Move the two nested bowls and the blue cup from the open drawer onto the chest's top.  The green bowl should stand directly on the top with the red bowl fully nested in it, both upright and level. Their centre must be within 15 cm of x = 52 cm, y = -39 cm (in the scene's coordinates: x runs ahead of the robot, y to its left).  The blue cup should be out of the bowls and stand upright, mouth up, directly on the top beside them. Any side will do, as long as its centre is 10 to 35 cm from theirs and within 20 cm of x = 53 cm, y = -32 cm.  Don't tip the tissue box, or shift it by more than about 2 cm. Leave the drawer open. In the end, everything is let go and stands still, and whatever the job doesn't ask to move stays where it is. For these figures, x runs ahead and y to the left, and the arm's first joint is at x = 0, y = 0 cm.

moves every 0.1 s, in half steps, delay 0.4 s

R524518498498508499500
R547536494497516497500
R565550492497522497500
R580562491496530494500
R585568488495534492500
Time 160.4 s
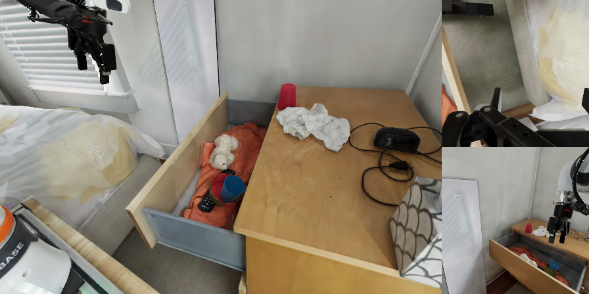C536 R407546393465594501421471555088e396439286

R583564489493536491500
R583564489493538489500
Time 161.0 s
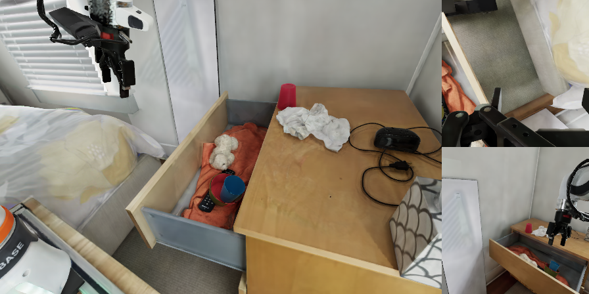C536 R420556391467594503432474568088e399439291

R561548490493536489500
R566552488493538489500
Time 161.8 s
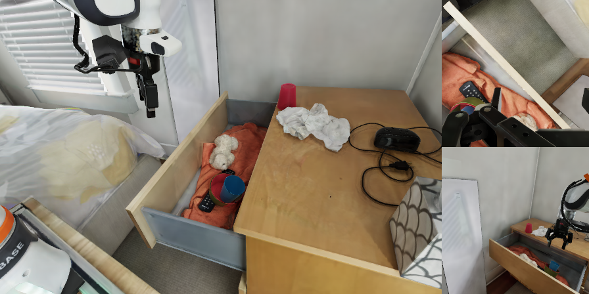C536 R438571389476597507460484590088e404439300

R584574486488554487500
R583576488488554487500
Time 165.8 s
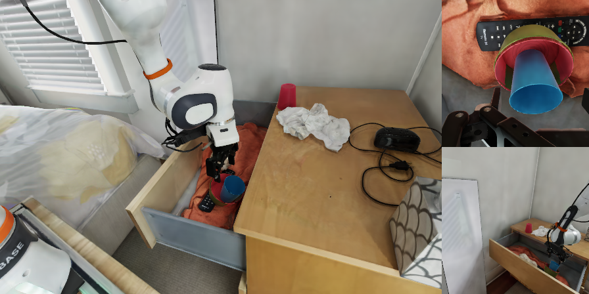C536 R488629380500600500552500585088e438470342

R495522507500496500500
R491546514498494499500
R491564514498492499500
R495576509498490499500
R516568497500492500500
R535556485
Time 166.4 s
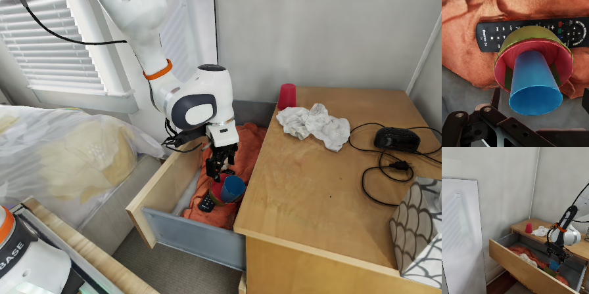C536 R487630381500600500551500586088e439470342

R549540477
R554530473
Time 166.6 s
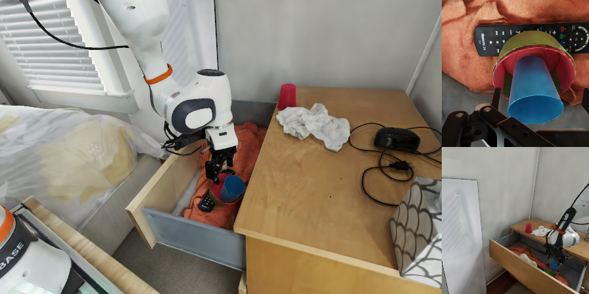C536 R486634382500600500550500587088e440473344

R544520478
R533516484
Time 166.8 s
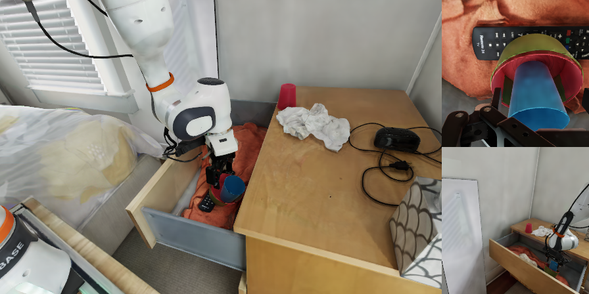C536 R486639382500600500548500588088e442477346

R515510493
R505506498
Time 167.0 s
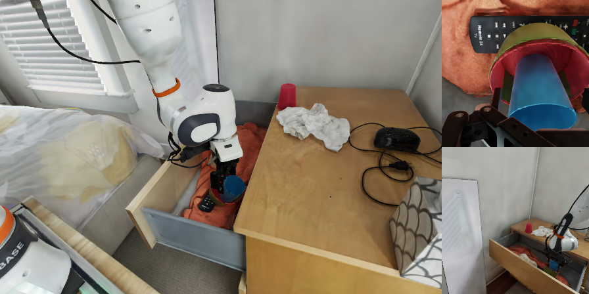C536 R490643379500600500548500588088e445480345

hold
hold
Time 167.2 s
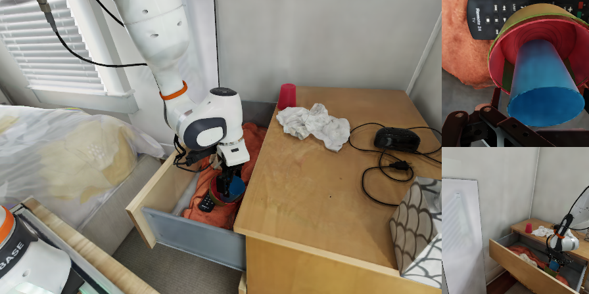C536 R493644377500600500548500588088e447482344

hold
hold
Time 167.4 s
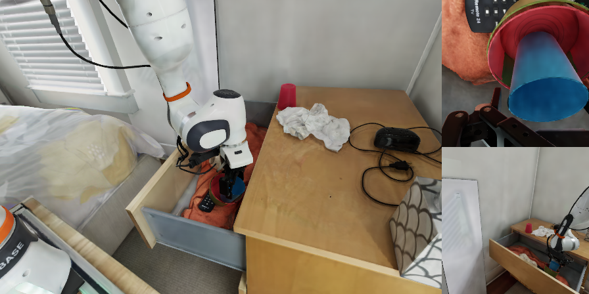C536 R495645376500600500548500588088e448483344

R500498500498498499460
R500498500498498499460
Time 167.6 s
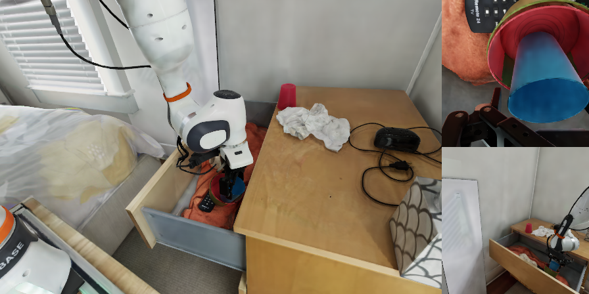C536 R495645376500600500548500588088e449483344

R500498500498500499460
R498498499498500499460
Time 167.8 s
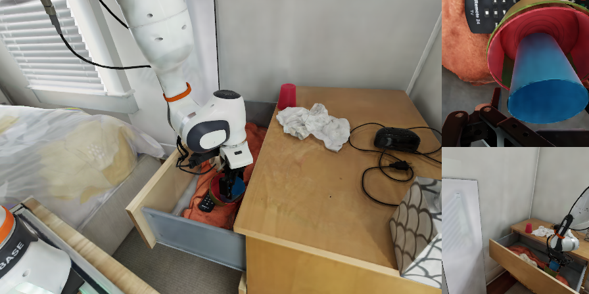C536 R495645377500600500548500588088e449483344

R498500499498500499460
R498500499498500499460
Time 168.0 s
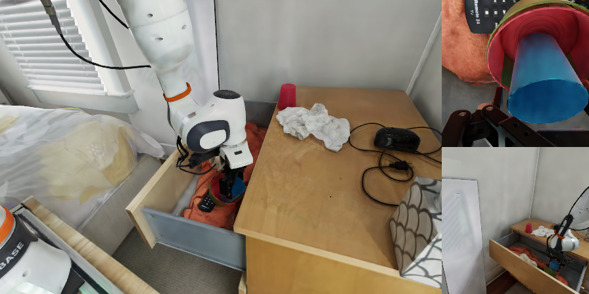C536 R495645377500600500548500588080e449483344

R499500497
R499500497
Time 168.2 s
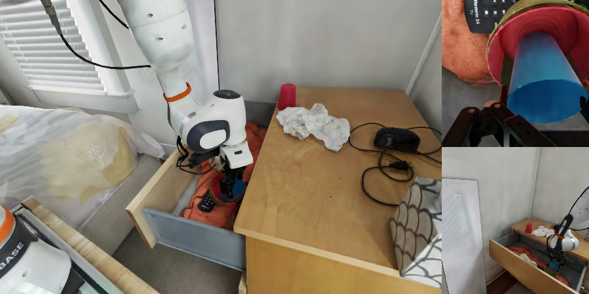C536 R495645377500600500548500588074e449483344

hold
hold
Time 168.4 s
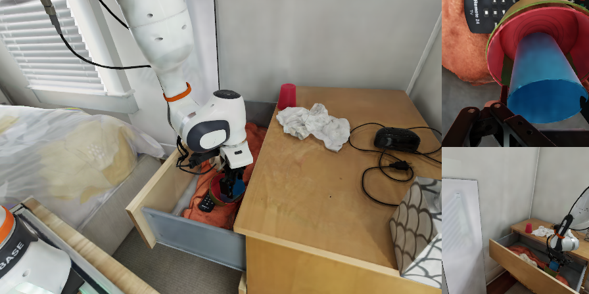C536 R495645377500600500547500588074e449483344

R499472497
R499446497
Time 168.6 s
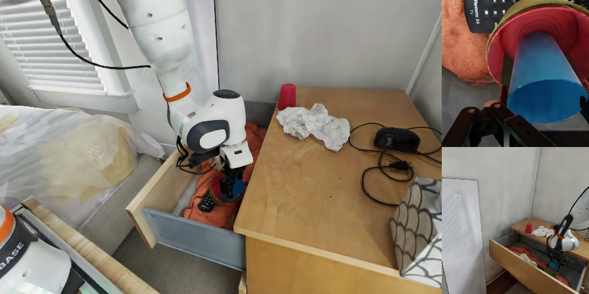C536 R495645377500600500547500588074e448483344

R499402497498502499490
R495366496497502497490
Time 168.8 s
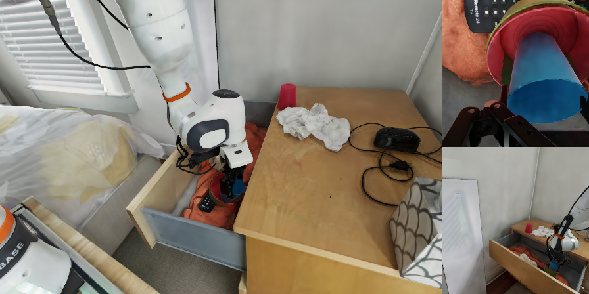C536 R495645377500600500547500588074e448483344

R488338491494502494490
R479324488491502490490
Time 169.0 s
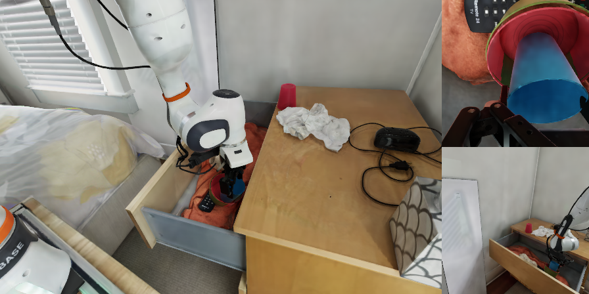C536 R495645377501600500547500588074e448482344

R472320483490502488490
R468324482488504485490
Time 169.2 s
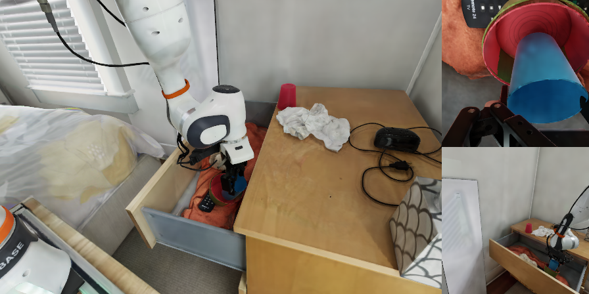C536 R497640378503600500547499589074e446480344

R473330482487504483490
R480336480487504483490
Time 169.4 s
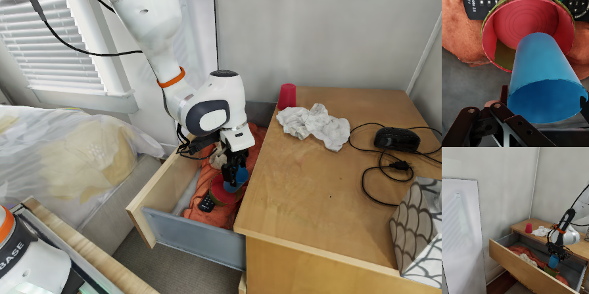C536 R499630378506600498546499589074e440473343

R499344480488504481490
R520352480488504481490
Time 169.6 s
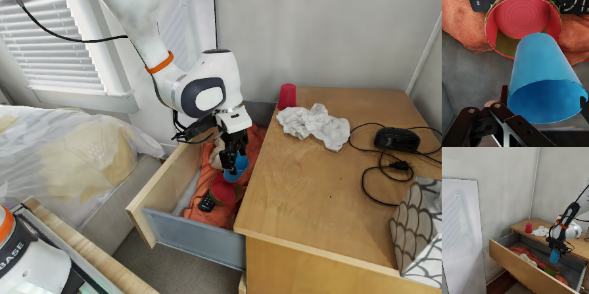C536 R499618379511599495546499589074e432465341

R541384481491506484490
R557412482492506487490
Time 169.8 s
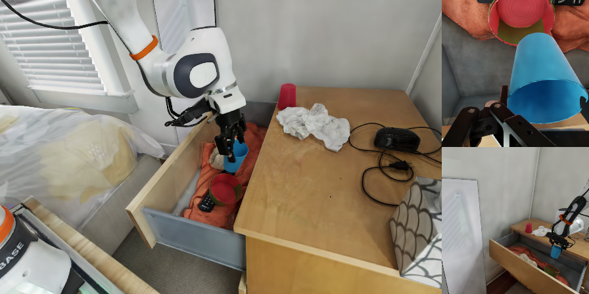C536 R499606379518598492545499589074e424458338

R571436487491504488490
R584458492490504488490
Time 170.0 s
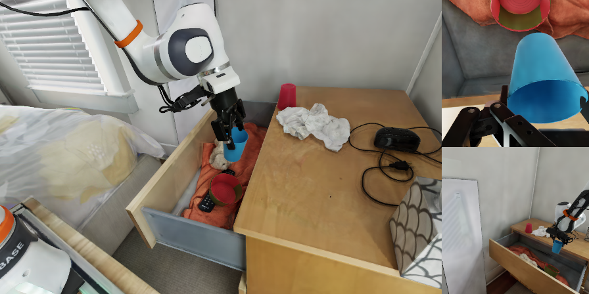C536 R500594379524596488545500589074e418453333

R592474497490502488490
R601488498488502487490
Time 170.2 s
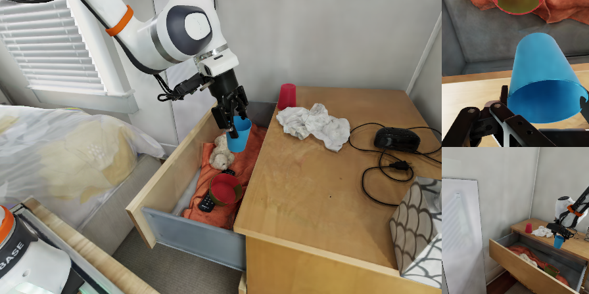C536 R504585378529595486546499589074e415450329

R608506496488502487490
R610518497487500489490
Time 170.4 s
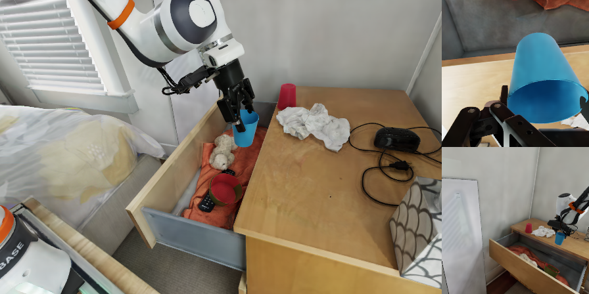C536 R509581377532594485546499589074e415449328

R604524500488498491490
R581524506493496495490
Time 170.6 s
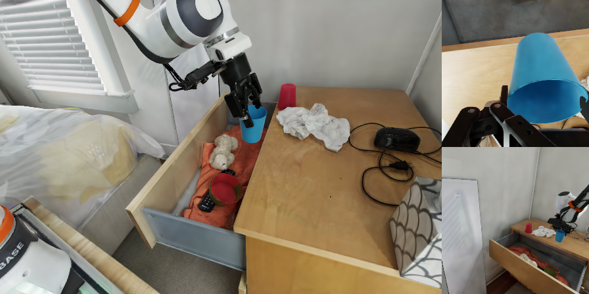C536 R514578377535592484547498588074e416450329

R560534511
R544540514
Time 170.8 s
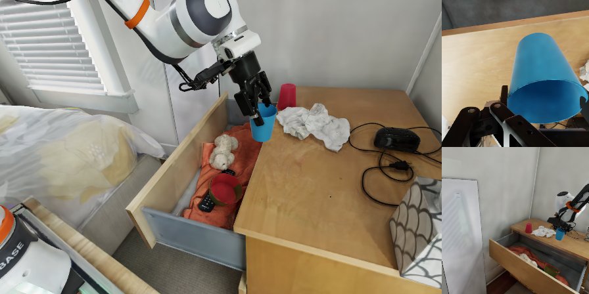C536 R521578376538591481548498588074e418453333

R533544514
R528542512
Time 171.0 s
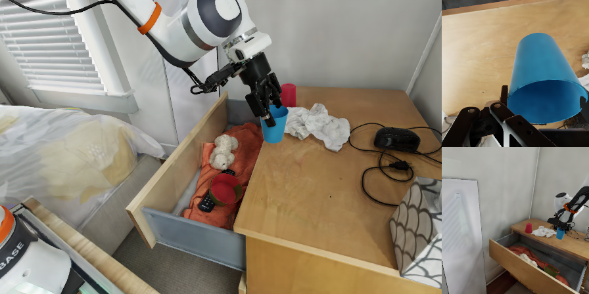C536 R528579375541589478548499587074e420456337

R526536511
R522530510
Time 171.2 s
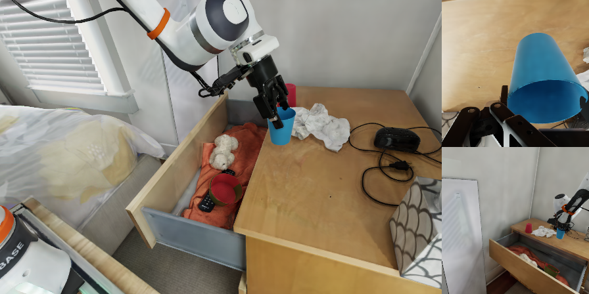C536 R532581375542588477548500588074e421459340

R521526512
R519524511503498503490
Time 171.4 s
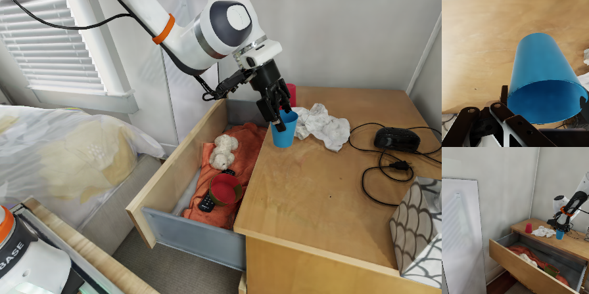C536 R534583375542588477548500588074e423461342

R517524511503498503490
R517522511505496504490
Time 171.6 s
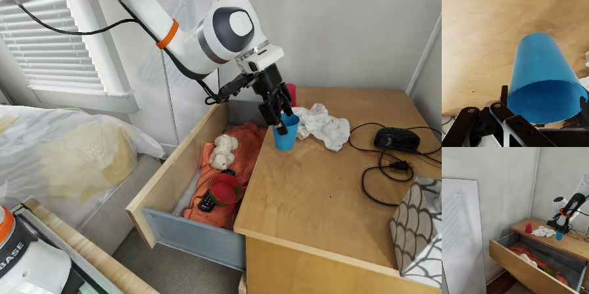C536 R535586375542588476548501588074e424463343

R513518511505496504490
R511514510504496506490
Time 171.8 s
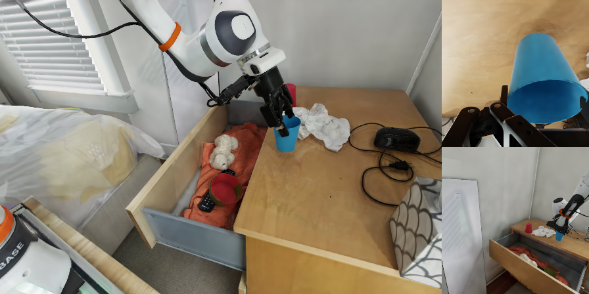C536 R536587375542587476548501588074e425464344

R509510510504496506490
R507508511504496506490
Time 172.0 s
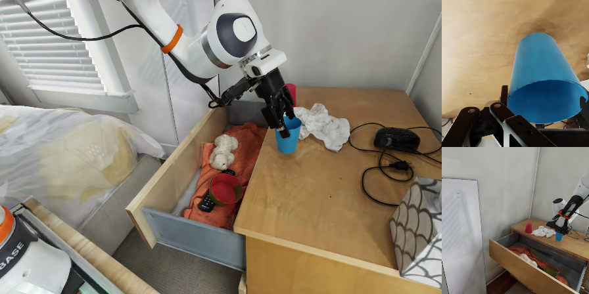C536 R537588376542587476549501587074e425465345

R505506508505498504490
R505506508503498503490
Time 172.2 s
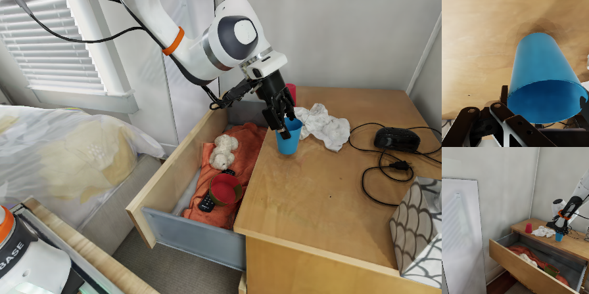C536 R537589376542587476548501588074e426466345

R506506506
R504504506
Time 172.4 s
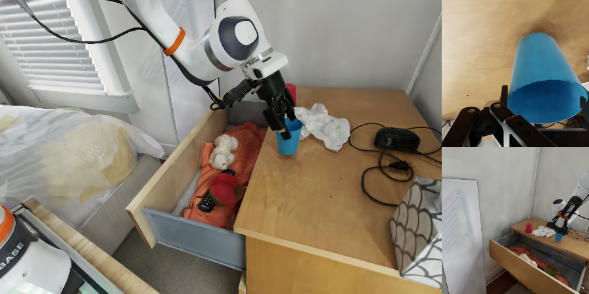C536 R538589376542587476548501588074e426466345

R503504503
hold
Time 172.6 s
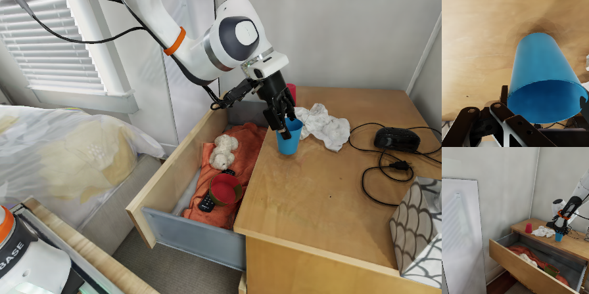C536 R538590376542588477548500588074e426466345

hold
hold
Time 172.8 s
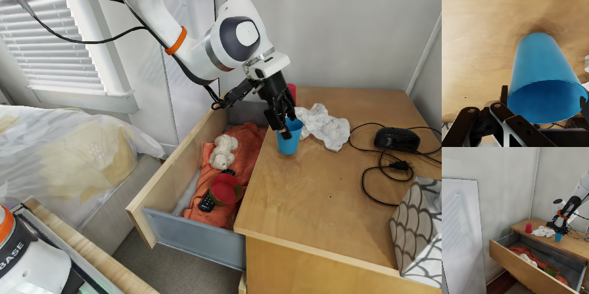C536 R538590377541588477548500588074e427466345

hold
hold
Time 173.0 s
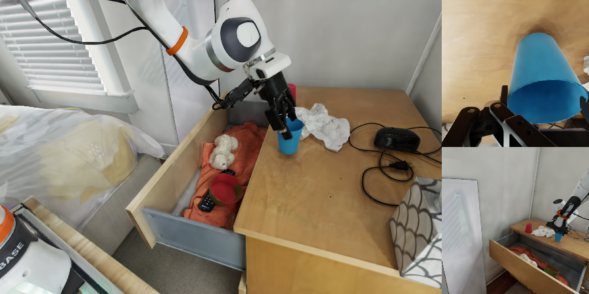C536 R538590377541588478547500588074e427466346

R498504499
R498510499
